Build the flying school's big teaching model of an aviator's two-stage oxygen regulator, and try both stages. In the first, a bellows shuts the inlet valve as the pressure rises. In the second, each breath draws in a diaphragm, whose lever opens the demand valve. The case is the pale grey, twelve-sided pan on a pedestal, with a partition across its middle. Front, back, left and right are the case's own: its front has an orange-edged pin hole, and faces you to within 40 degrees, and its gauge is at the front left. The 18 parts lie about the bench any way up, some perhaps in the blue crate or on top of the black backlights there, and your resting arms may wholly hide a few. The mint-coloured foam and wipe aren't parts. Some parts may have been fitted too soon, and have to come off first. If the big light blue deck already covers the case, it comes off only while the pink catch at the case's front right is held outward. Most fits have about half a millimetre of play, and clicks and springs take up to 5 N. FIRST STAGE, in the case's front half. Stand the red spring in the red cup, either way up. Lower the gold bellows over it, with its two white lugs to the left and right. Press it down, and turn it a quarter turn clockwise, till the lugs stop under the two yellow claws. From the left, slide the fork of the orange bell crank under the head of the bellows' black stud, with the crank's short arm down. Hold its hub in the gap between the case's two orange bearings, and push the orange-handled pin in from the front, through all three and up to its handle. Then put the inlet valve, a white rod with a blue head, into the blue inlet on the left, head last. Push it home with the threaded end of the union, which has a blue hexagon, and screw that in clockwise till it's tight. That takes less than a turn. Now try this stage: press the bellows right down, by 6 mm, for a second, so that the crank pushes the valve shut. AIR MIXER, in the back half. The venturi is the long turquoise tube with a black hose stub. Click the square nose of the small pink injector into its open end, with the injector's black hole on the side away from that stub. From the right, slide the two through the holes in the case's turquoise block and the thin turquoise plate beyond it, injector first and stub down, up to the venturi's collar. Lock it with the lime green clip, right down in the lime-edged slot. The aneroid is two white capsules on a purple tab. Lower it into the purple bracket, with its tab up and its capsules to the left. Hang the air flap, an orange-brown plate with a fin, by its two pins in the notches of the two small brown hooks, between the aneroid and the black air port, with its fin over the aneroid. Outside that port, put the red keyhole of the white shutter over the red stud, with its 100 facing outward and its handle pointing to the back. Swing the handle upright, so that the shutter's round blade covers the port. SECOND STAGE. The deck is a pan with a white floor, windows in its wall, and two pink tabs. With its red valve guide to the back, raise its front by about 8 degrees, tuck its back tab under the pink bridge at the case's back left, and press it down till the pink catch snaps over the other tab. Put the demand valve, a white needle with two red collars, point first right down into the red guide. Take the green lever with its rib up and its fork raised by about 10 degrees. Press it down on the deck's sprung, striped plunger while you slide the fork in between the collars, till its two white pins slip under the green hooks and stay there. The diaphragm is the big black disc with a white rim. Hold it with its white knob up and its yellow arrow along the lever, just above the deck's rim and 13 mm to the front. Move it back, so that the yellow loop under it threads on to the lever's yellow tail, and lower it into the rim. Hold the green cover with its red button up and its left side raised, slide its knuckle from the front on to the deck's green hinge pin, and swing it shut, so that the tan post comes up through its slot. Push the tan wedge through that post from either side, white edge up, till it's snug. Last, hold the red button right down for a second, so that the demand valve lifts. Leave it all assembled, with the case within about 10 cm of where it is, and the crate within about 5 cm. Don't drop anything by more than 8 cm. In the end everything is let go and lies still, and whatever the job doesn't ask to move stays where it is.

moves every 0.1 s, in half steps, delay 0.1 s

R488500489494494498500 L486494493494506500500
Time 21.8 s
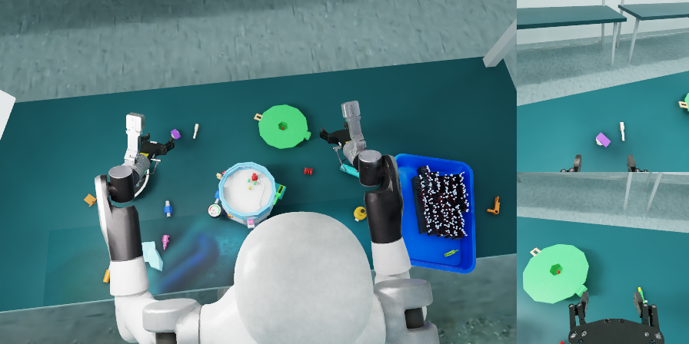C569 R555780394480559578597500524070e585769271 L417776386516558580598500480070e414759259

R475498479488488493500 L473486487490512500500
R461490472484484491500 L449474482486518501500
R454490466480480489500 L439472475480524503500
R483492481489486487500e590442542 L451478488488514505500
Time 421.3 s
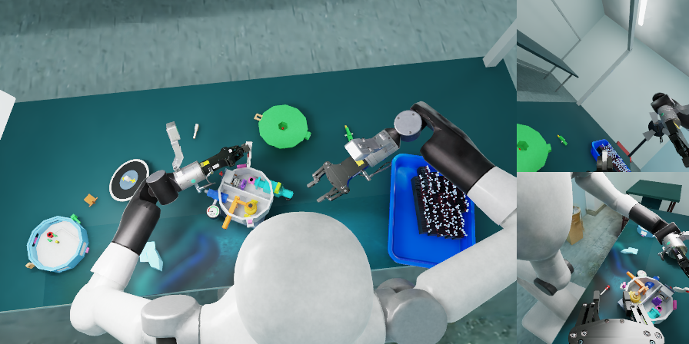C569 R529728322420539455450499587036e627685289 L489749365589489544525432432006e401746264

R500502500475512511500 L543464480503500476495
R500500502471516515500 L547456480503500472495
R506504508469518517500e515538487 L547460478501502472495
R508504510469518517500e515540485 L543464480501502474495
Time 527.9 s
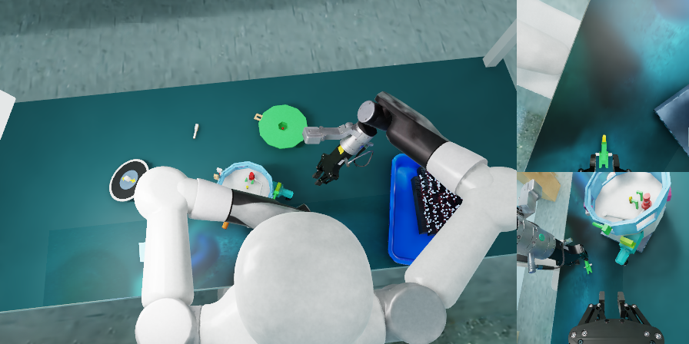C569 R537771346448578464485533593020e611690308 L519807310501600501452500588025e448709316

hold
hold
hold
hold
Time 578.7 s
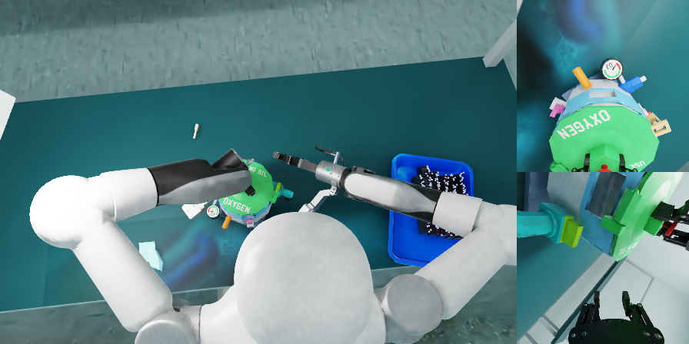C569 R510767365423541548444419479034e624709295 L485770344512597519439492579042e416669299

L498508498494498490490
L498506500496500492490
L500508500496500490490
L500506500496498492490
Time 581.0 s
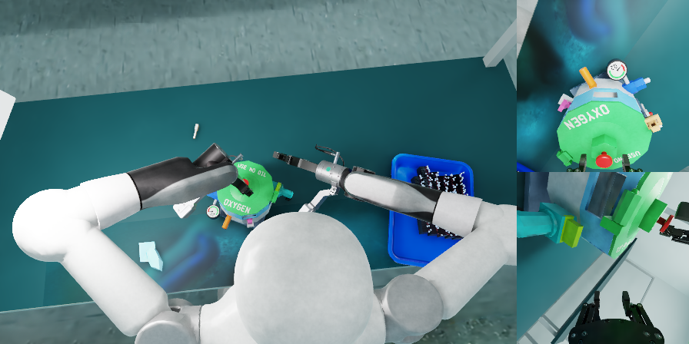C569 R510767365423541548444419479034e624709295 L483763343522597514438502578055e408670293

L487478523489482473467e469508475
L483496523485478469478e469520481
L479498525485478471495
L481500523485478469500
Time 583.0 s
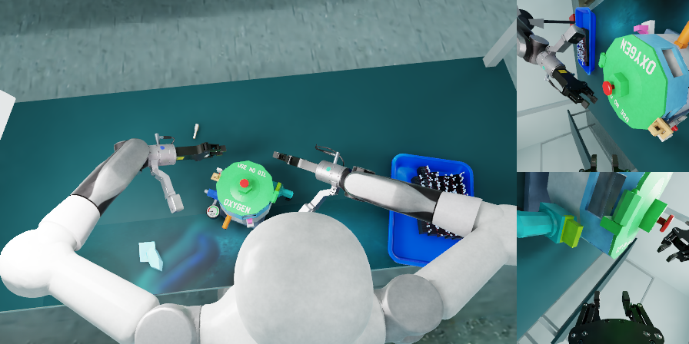C569 R510767365423541548444419479034e624709295 L468757366587542527456590501023e391693282

L479506523483474479500e491524486
L481504523483472477500e491524486
L483500523483472477500
L483502519483474479500
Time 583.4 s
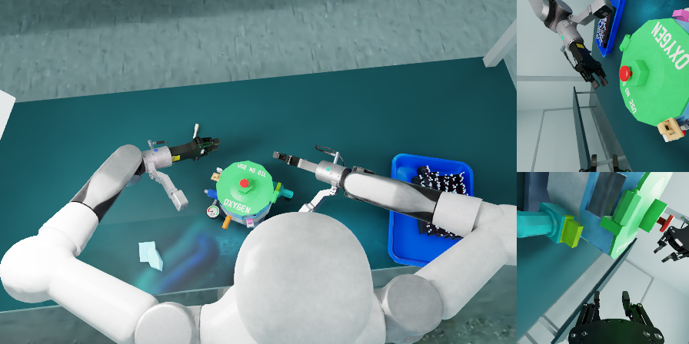C569 R510767365423541548444419479034e624709295 L464757372586531540474595482023e390697280

L483504519483474479500
L483506517481472481500
L483506517481474481500
L483504517483474479500
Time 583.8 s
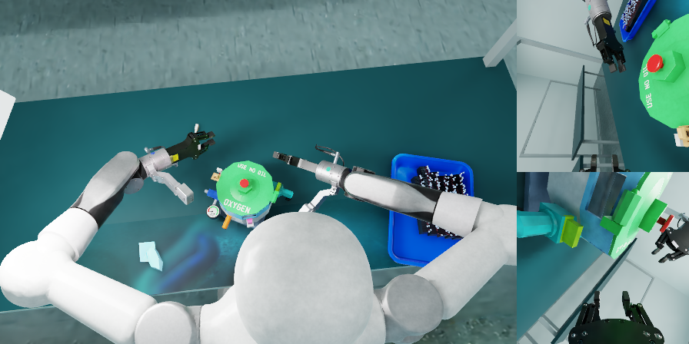C569 R510767365423541548444419479034e624709295 L461757376580525554494594466023e389698278

L485508519483472481500
L485510519481474481500
L485510519481474481500
L485512519481474481500
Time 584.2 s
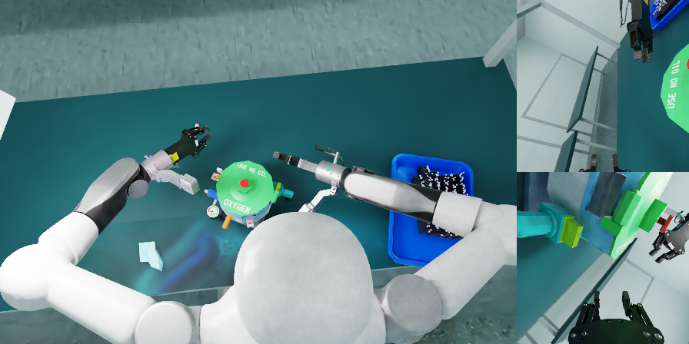C569 R510767365423541548444419479034e624709295 L457757381573521565513589456023e388699276

L487512517481474481500e496514492
L485514519481474481500e496516494
L485514519481474481500
L487518519479474483500
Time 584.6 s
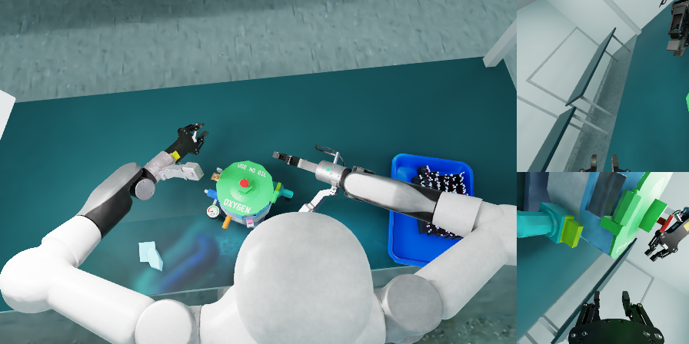C569 R510767365423541548444419479034e624709295 L453761386559523577537577449023e388702275

L489518520479476481500
L489522520481476481500
L489526522479474483500
L491528522479476483500
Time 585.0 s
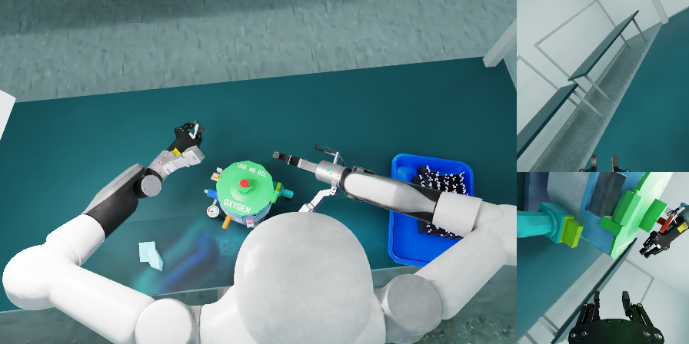C569 R510767365423541548444419479034e624709295 L449766391546529584557562447023e388703277

L491526522479476483500
L485534523477474485500
L487534523477476485500
L487540523477476485500
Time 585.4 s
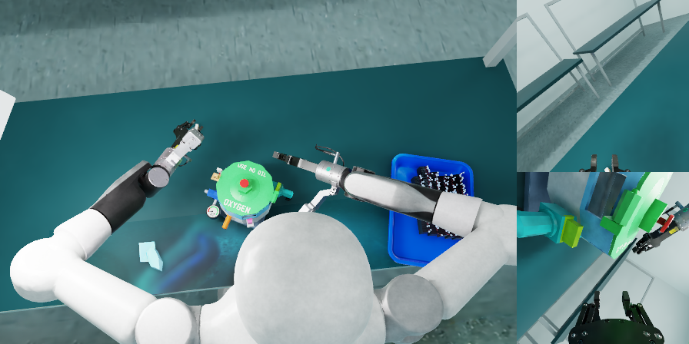C569 R510767365423541548444419479034e624709295 L446773395534539586574545450023e391705281

L485542525477476485500e515524521
L487544523477476485500e517526521
L487546521477476483500
L487548523477478483500
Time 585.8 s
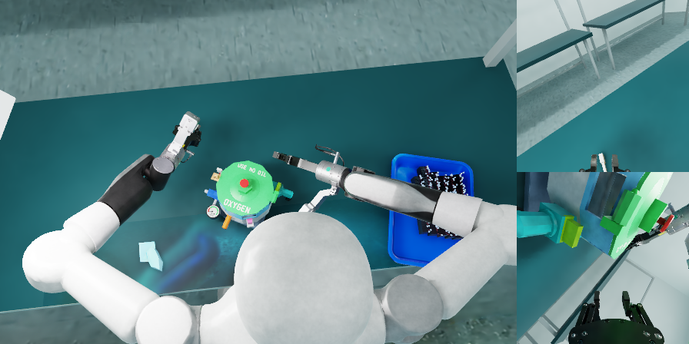C569 R510767365423541548444419479034e624709295 L442782400524551583587527458023e394709285

L485546525475478485500
L487548523475476485500
L489546526477476485500
L491548524481482487500
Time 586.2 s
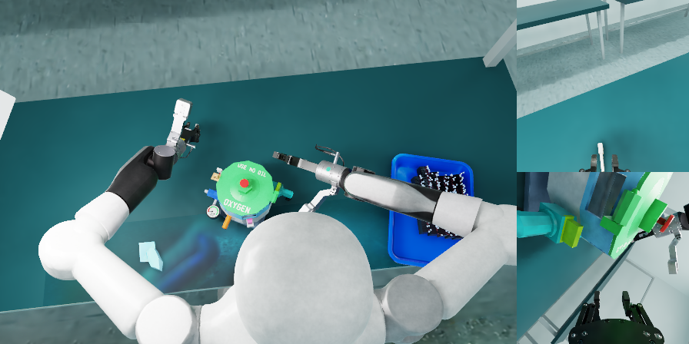C569 R510767365423541548444419479034e624709295 L439793404516564575595510471023e399712291

L495540522486488491500
L495536516490490494500
L499524512492492496500
L502520510496496498500
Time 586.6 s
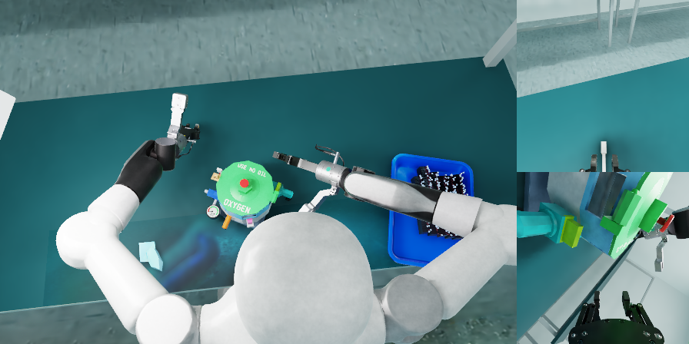C569 R510767365423541548444419479034e624709295 L437801408513570570598501480023e405716296

L503516512e514520505
L504516508e510520502
L504516504
L504514506
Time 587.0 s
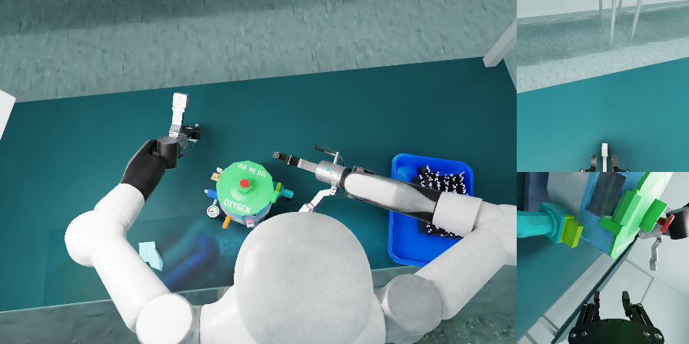C569 R510767365423541548444419479034e624709295 L437804409513571569598501481023e408719298

L502512506
L502512506
L502508504
L502504502
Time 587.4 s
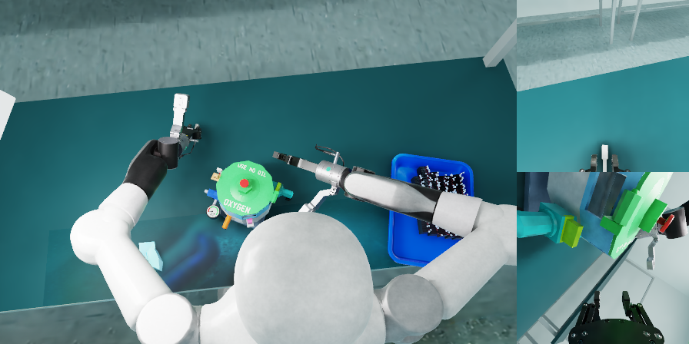C569 R510767365423541548444419479034e624709295 L437807411513571569598500481023e410721299

hold
hold
hold
L504510506
L505518512
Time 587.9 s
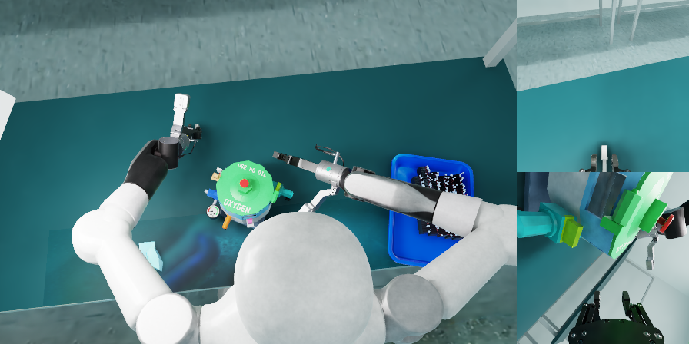C569 R510767365423541548444419479034e624709295 L437807411513571570598500481023e411722299

L506516508
L504512508
L502512510
L504512510
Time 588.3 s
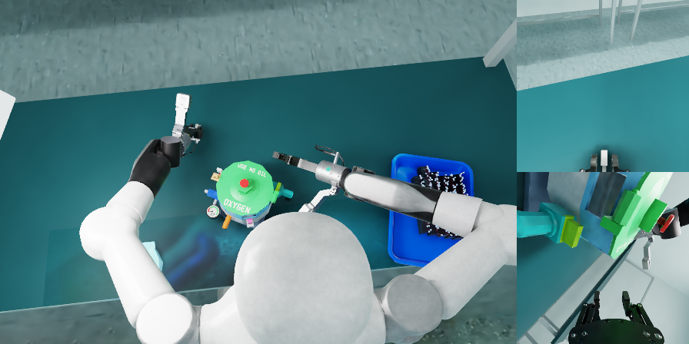C569 R510767365423541548444419479034e624709295 L438810413513571569598500481023e414723301

L502508506
L502506506
L502508508
L504510510
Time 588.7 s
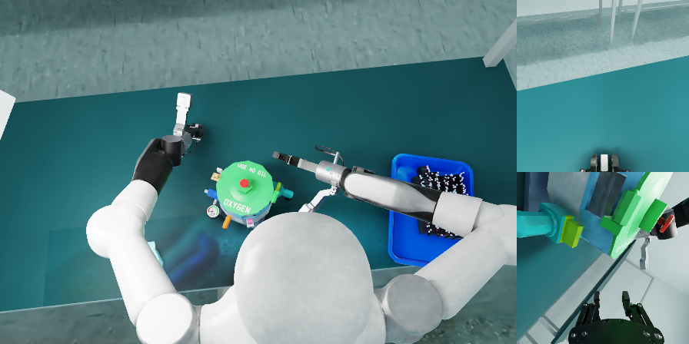C569 R510767365423541548444419479034e624709295 L438812415513571569598500481023e417725302

L502508506
L500504502500500498477
L500502500500500498477
L500500500500500500489
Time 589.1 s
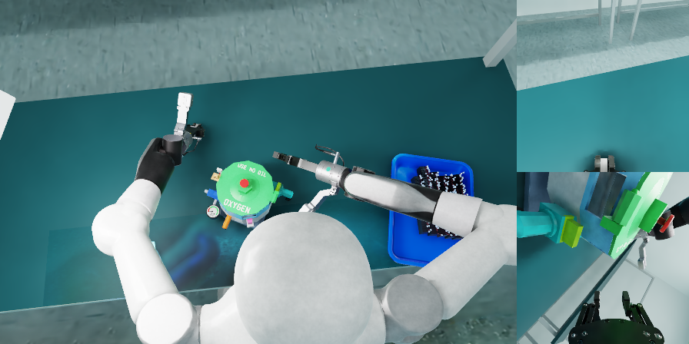C569 R510767365423541548444419479034e624709295 L439813416514571569598500481010e419726303

L500500500500500500492
L500498500500500500492
L500498500500500500492
hold
hold
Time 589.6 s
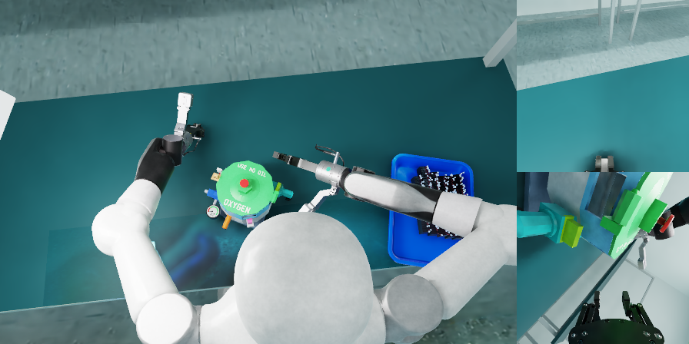C569 R510767365423541548444419479034e624709295 L439813416514571569598500481009e419725303

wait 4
R500492508496502506500 L500480500
R497486516492504510500 L500458500
R495478530489506516500 L502436500
R494474536485508519500 L506426498
R497486524489506512500 L504450498
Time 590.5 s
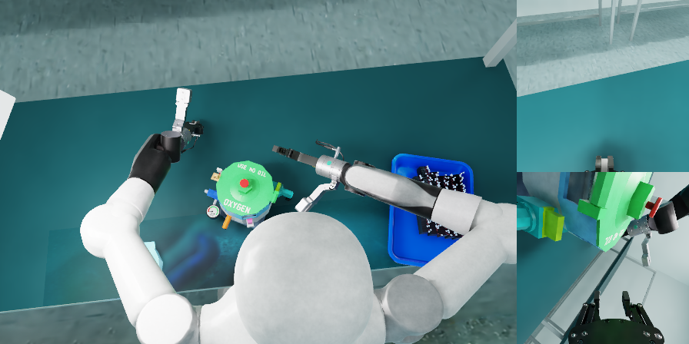C569 R509763369421537548451413487034e624709296 L439805415513571569598500481009e414721302

R497486520492504510500 L508452492
R495482526489506514500 L515444481500502500492
R495478532489508514500 L519430485502504498492
R495482526489506514500 L517432483e467484476
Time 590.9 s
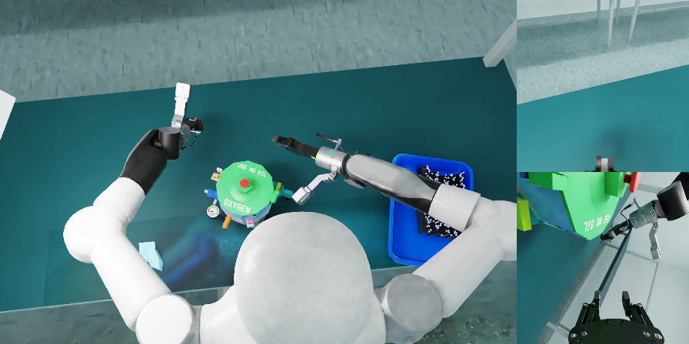C569 R508759374420534549459409497034e622710298 L441794412514571569598500480009e408715299

R495482526489506514500 L519432479502504500492e469486475
R497484526487506513500 L521434479
R497486520491504512500 L521436475500504498492
R497488516494504508500 L525436471500506498492
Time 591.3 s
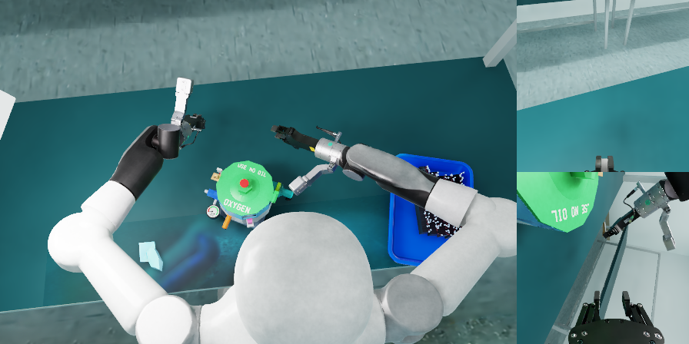C569 R507756379419530550468405506034e621711300 L445781407516571569597500477009e402711294

R497492514494504508500 L525438471
R498494508 L534450464502504500492
L540460454502508500492
L538468452500508500492
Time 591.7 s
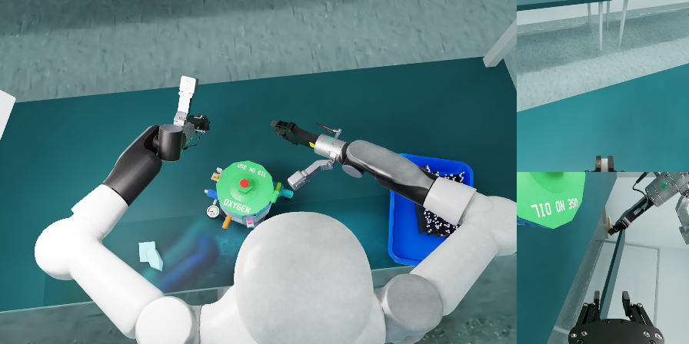C569 R507754382419528551472404509034e620711300 L451770399518571568597500474009e398708290

L538480450500506500492e485508479
L545492446502508500491e487514479
L547504442500508498492
L545502444500508498492
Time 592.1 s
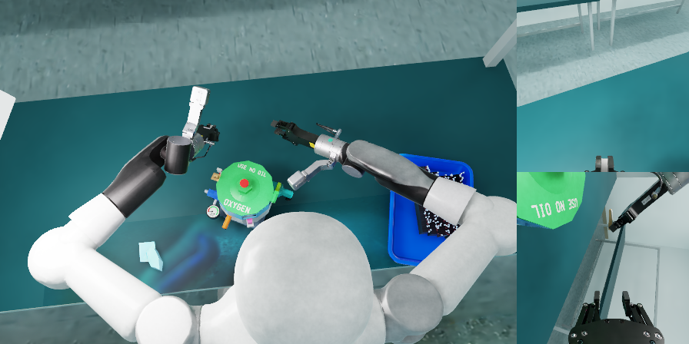C569 R507754382419528551473404510034e620711300 L460767389521571567595501469010e395708286

L545500444500508500491
L540500448498506500491
L526500467
L513508473500504500491
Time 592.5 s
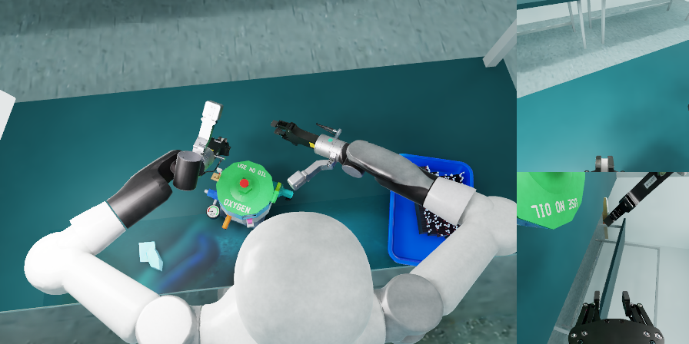C569 R507754382419528551473404510034e620711300 L468767378524571566594500465010e393709284

L508514466
L508518464
L505514472
L503510484e496512490
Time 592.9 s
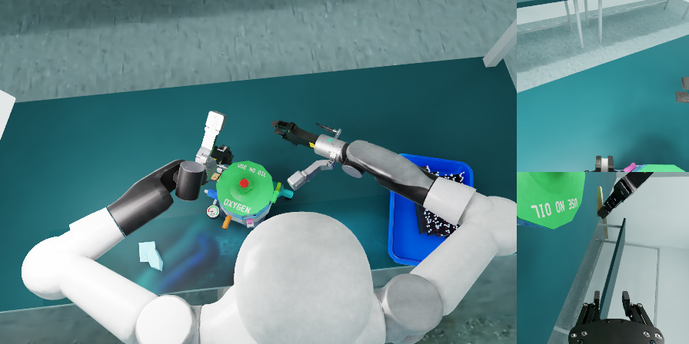C569 R507754382419528551473404510034e620711300 L470769372525571566593500463010e392709282

L499508488e495512488
L497508488
L495506488
L495506488
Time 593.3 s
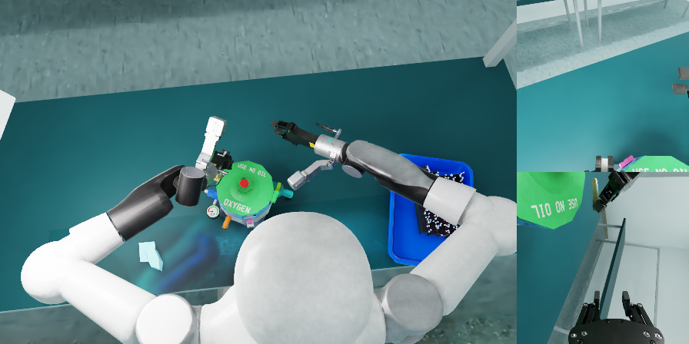C569 R507754382419528551473404510034e620711300 L469771369525571565593501463010e391711280

L497508486
L497508486
L496506492
L498504496
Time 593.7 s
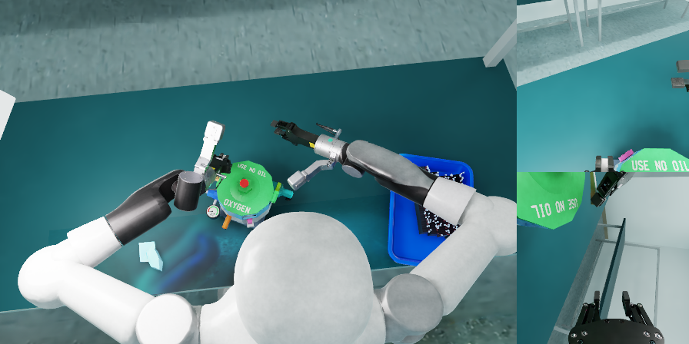C569 R507754382419528551473404510034e620711300 L468772367525571565593501464010e390711278

hold
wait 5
L498504496502502498491
L496506492
L494506492
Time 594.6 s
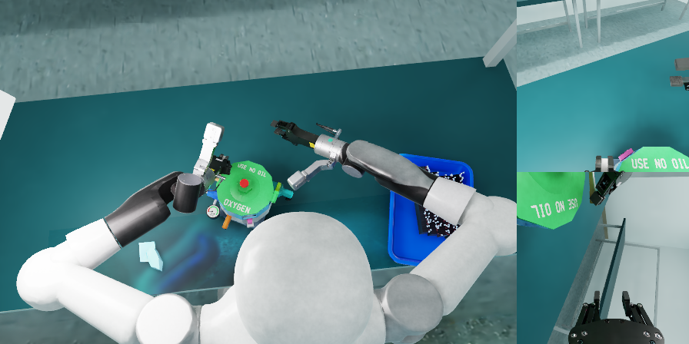C569 R507754382419528551473404510034e620711300 L468772366526570566593500463010e389711277

L496502490
L497500488
L496502492
L496502492
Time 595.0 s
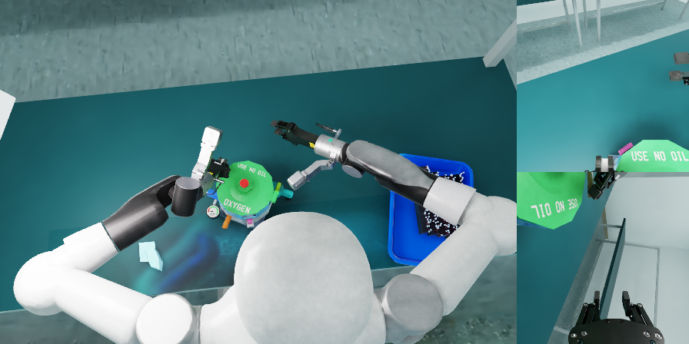C569 R507754382419528551473404510034e620711300 L467773364526570566593500463010e388711275

L497502488
L496500492
L496500492
L495502488
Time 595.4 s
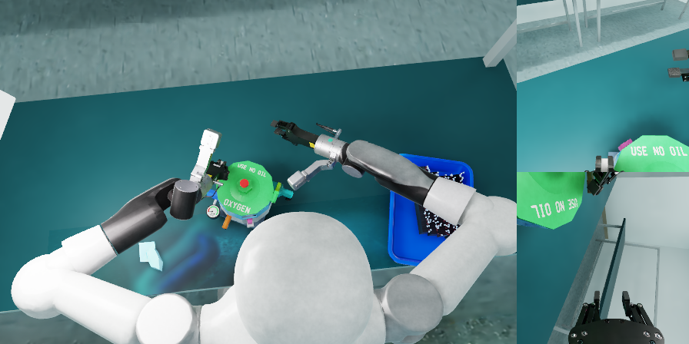C569 R507754382419528551473404510034e620711300 L467773362527570566593500463010e387710273

L496502490
L496502492
L494500490
L496500492
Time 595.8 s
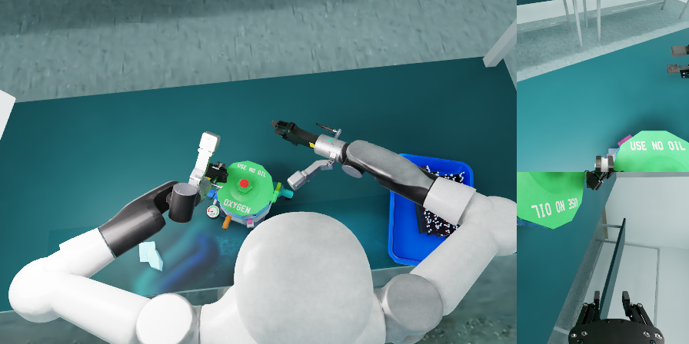C569 R507754382419528551473404510034e620711300 L466773360526570566593500463010e387710271

L498500494
L498500492
L496500492
L496500492
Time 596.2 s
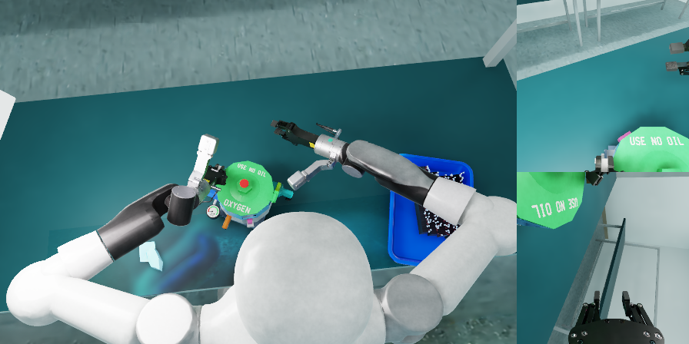C569 R507754382419528551473404510034e620711300 L465773359527570566593500463010e386710270

L500500500
L500500500
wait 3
L500498500500500500514
L500498500500500500510
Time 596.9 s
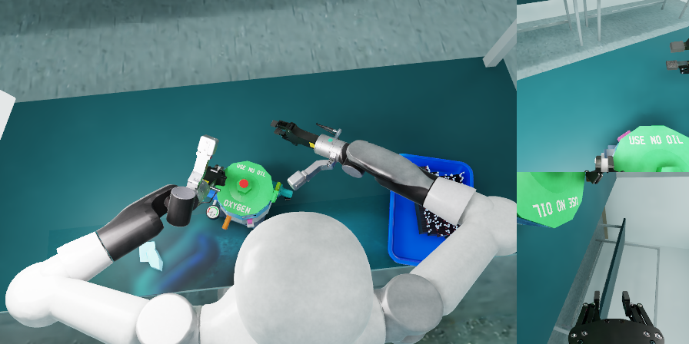C569 R507754382419528551473404510034e620711300 L465773358526570566593500463010e386710269

L500500500500500500507
hold
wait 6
R502516490506498500500 L495484488
R505532480510496500500 L489470473
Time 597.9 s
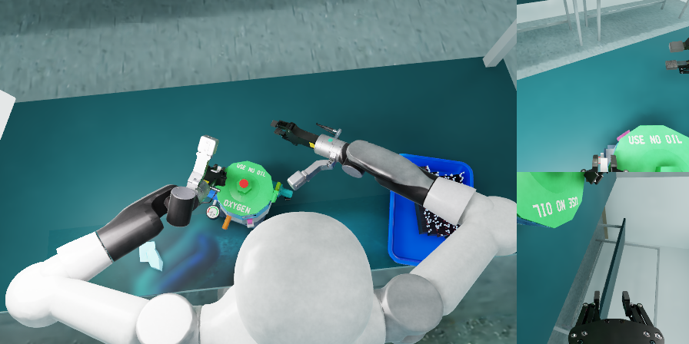C569 R507754381418527551473404508034e620712300 L465773358527571566593500463018e386709269

R512556467512494501500 L489452473
R514562463518492503500 L493444478498502502500
R513556471512494501500 L497454488
R513558473510496500500 L508470494494510508481
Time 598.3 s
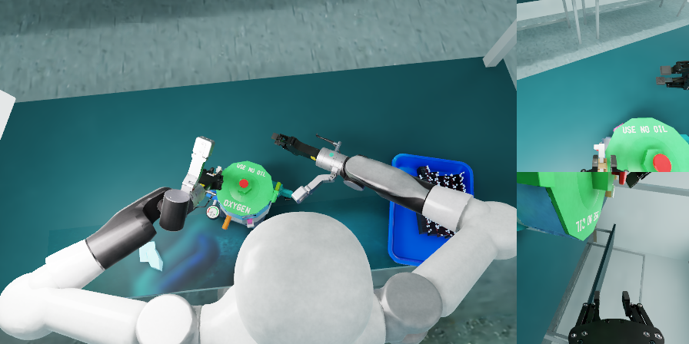C569 R507762375415520549475403495034e621715298 L463764352527572564592500462018e384706264

R514558467516494501500 L520484491483516515481
R511556469510496498500 L520484499489512512491
R509544476508496500500 L524486499487516513500
R507540478512494503500 L526490491479520519500
